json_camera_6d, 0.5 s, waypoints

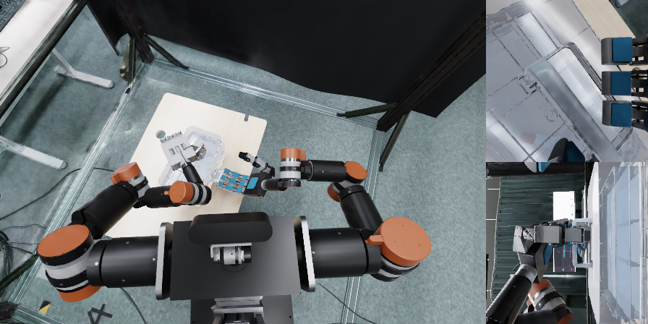R -36 9 1086, -80 -54 -28, 59 -58 -56, 141, tips -101 -35 149, -164 -201 126, -134 -218 125, -105 -236 123. L -230 -31 1118, -1 45 89, -87 -44 22, 33, tips -102 67 134, -98 113 134, -70 126 131, -41 137 124. Camera 1222, -1 -35 -94
{"right": {"position": [-0.036, 0.009, 1.086], "rotation": [-0.142, 0.608, -0.781, 0.590, -0.582, -0.560], "gripper": 0.141, "thumb": [-0.101, -0.035, 0.149], "index": [-0.164, -0.201, 0.126], "middle": [-0.134, -0.218, 0.125], "ring": [-0.105, -0.236, 0.123]}, "left": {"position": [-0.230, -0.031, 1.118], "rotation": [-0.491, 0.776, -0.397, -0.871, -0.440, 0.217], "gripper": 0.033, "thumb": [-0.102, 0.067, 0.134], "index": [-0.098, 0.113, 0.134], "middle": [-0.070, 0.126, 0.131], "ring": [-0.041, 0.137, 0.124]}}

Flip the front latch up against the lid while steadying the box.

{"right": {"position": [-0.048, -0.001, 1.071], "rotation": [-0.139, 0.606, -0.783, 0.593, -0.583, -0.556], "gripper": 0.142, "thumb": [-0.100, -0.035, 0.149], "index": [-0.164, -0.201, 0.127], "middle": [-0.134, -0.218, 0.125], "ring": [-0.105, -0.236, 0.123]}, "left": {"position": [-0.230, -0.031, 1.118], "rotation": [-0.491, 0.776, -0.397, -0.871, -0.440, 0.217], "gripper": 0.036, "thumb": [-0.102, 0.068, 0.134], "index": [-0.097, 0.113, 0.134], "middle": [-0.070, 0.127, 0.131], "ring": [-0.041, 0.137, 0.124]}}
